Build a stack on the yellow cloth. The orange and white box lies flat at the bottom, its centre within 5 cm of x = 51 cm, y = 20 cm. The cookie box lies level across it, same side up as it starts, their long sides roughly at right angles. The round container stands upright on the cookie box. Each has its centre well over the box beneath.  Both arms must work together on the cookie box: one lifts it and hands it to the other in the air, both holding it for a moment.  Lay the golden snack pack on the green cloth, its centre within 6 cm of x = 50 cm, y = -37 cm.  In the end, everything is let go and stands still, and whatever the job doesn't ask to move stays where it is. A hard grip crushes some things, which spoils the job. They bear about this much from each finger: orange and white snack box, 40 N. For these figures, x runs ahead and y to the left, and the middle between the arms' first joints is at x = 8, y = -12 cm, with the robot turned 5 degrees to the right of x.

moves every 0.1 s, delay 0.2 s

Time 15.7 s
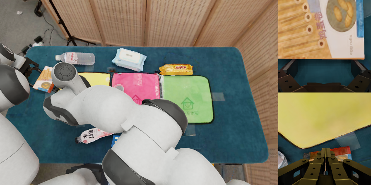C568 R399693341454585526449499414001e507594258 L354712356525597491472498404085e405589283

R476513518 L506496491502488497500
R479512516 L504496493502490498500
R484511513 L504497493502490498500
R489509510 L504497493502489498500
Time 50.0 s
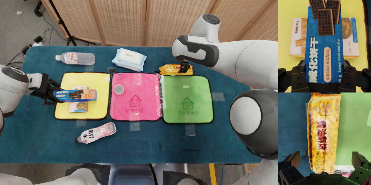C568 R559696369486599500503501400085e574575266 L404697324549587502504500400045e423557255

hold
hold
hold
hold
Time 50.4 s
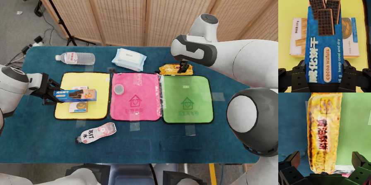C568 R558697370486599499503499400085e573576267 L404697324549587502504500400045e423557254

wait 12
R500509500 L499505501
R500518501501501501500 L498510501
R500526502501502501500 L497514501
R501533504 L496518501
R501534506 L495520502
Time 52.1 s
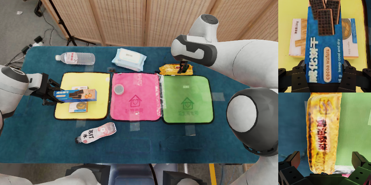C568 R558698369486599499503499400085e574576268 L404697323549587502505500400045e423557254

R501531507 L495521504
R500525508 L495518505
R500520509 L496514506
R500513510 L496511507
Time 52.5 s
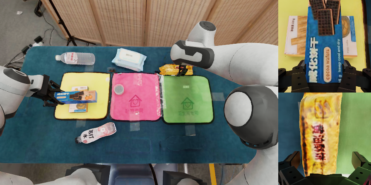C568 R559706369485599498501498400085e574579270 L404699322549587501505498400045e422558256

R500509510 L496509508
R501506510502501499460 L496508508
R501504510502501499460 L496508508
R501504509502501499460 L496507507502500500540
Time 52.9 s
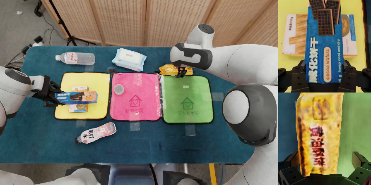C568 R558708369485599498501498400083e575581271 L404700322549587501505498400045e422558256

R501505507501501499460 L496505505501500500540
R500507504500501499460 L497502504500500500540
R500509501500501499460 L498499503500500500532
R500508501500501499460 L499497501500500500523
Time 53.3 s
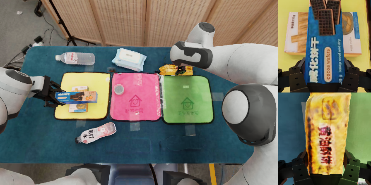C568 R559707371485599500501500400053e574581271 L403702323549587502505500400057e422559258

R500507501500501499460 L501495500500500500515
R500507501 L500481499500500500506
R500506501 L500468499
R500501501 L507456500
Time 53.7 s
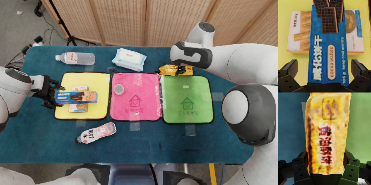C568 R559707371485599500501500400052e574581271 L402702324548588503505501400085e422559258

R500496501 L515449499
R500487498 L528455499498500501500
R501479495 L539465500497500502500
R502471485 L549479499496501505500
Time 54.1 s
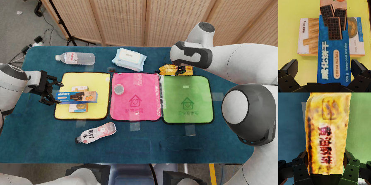C568 R559707371485599500501500400052e574581271 L403694327548587505505503400085e423557254

R503466475 L553489497496501507500
R504470462 L552496497497501509500
R506476453 L549498497497500509500
R507483447 L547498497498500510500
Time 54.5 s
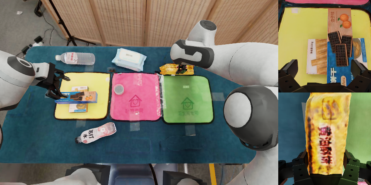C568 R559702369486599500501500400052e574577269 L416688332546589504504502400085e427554249

R507489446 L544497498498500510500
R507492447 L544496498498500510500
R506494447 L544496499498499510500
R506493448 L543496500499499511500
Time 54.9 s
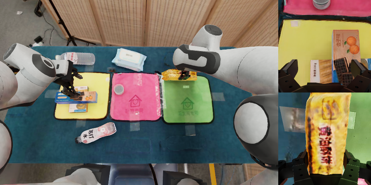C568 R561699356486599498500498400052e573569261 L430689335540592502503501400085e431554248

R506493448 L543497500499499511500
R506493449 L543498500499500511500
R507495449 L542500500499500510500
R507498450 L540506500499499510500
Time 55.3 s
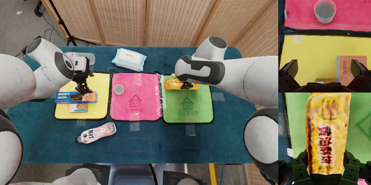C568 R562700343485599498500498400052e572564254 L444689338532595501503501400085e435554249

R507501451 L539511501499499510500
R506504455 L535517500499499510500
R506506461 L530519501499499509500
R505506468 L524518502500499508500
